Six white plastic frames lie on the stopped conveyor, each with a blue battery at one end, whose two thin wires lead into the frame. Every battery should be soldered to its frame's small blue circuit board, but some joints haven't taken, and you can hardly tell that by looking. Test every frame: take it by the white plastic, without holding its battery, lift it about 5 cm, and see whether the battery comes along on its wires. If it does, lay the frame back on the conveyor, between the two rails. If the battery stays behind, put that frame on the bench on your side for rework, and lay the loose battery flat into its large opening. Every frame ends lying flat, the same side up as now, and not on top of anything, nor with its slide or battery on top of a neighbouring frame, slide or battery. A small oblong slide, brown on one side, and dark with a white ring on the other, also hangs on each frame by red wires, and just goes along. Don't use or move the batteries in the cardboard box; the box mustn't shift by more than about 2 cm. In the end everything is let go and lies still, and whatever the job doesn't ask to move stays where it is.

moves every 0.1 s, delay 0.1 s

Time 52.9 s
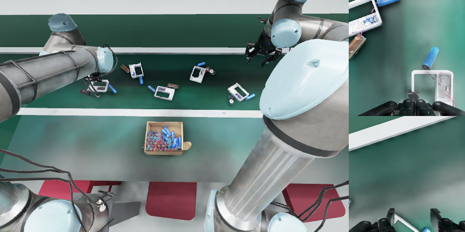C565 R589664393500600500595500467060 L405678382500600500494500400002

hold
L499507500
L498513501
L496525502
L494536504
L494536504
L495533503
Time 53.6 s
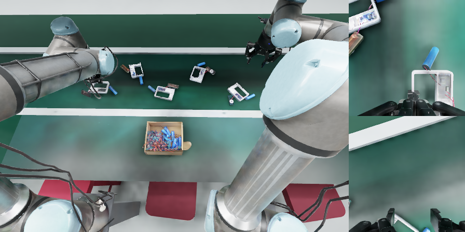C565 R589664393500600500595500467060 L404682382500600500494500400002

L497527502
L498521501
L499515501500500500523
L499510501500500500523
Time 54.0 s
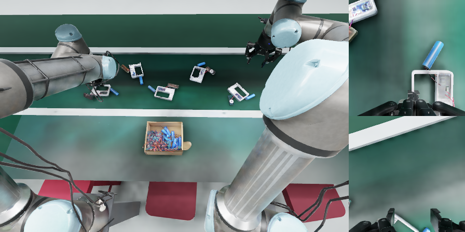C565 R589664393500600500595500467060 L403689383500600500494500400002

L499507500500500500523
L499504500500500500523
L499503500500500500515
L499502500
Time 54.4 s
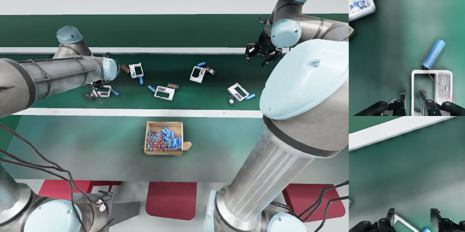C565 R589664393500600500595500467060 L403691383500600500494500400025

hold
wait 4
L501493500
L501486500
L507472504500510500500
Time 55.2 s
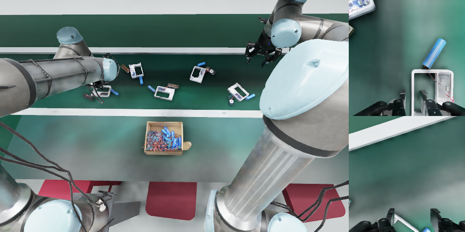C565 R589664393500600500595500467060 L403691383500600500494500400025

L514459509500520500500
L534459522500535500500
L553463533500547500500
L570474543500558500500
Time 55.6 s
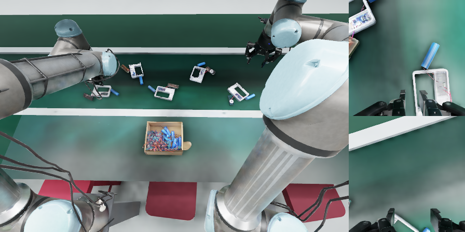C565 R589664393500600500595500467060 L408682386500600500475500403025

L582485550500564500500
L589494553499567500500
L592498555499568500500
L589500553499561500500
